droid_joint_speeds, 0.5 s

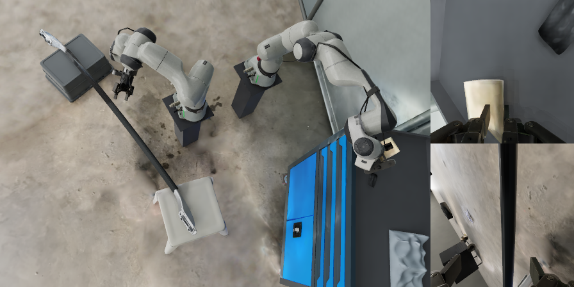R joints -144 71 -16 -97 78 104 -53, -352 -588 373, 54 -66 -51, 6 64 -77, 88. L joints -1 23 -12 -75 47 97 -5, 717 307 989, 18 65 -74, -16 -72 -67, 21. Camera 622 -669 2312, -21 23 -95, 49 86 10

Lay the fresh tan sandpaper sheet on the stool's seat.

[0.00, 0.00, 0.00, 0.00, 0.00, 0.00, 0.00, 0.01, 0.01, -0.01, 0.00, -0.04, 0.00, 0.03, -0.02, 0.84]
